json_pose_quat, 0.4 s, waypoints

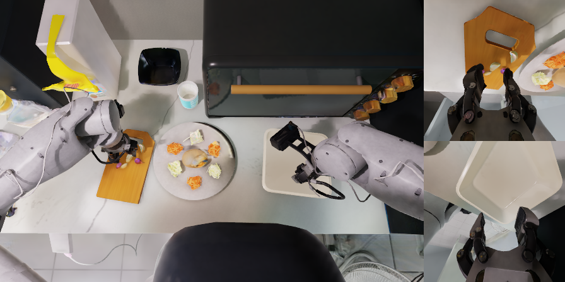R 331 -237 137, 4 3 -100, 65 -76 0, 69. L 398 281 48, -8 -2 -100, 15 -99 0, 40. Camera 188 14 877, 29 0 -96, 1 -100 0
{"right": {"position": [0.331, -0.237, 0.137], "rotation": [0.009, -0.939, -0.344, -0.024], "gripper": 0.069}, "left": {"position": [0.398, 0.281, 0.048], "rotation": [0.005, 0.997, 0.073, -0.040], "gripper": 0.040}}

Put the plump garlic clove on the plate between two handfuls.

{"right": {"position": [0.330, -0.237, 0.137], "gripper": 0.070}, "left": {"position": [0.397, 0.281, 0.027], "rotation": [0.007, 0.994, 0.104, -0.046], "gripper": 0.035}}
